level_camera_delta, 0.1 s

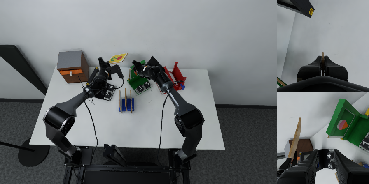R -2 751 550, -43 69 58, 66 68 -31, 29. L -179 761 601, 0 43 90, -32 -86 41, 5. Camera 1001, 1 88 47, 100 -1 0

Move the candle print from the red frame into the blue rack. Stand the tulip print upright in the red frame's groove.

R477470551498504541501 L507509511504492503495
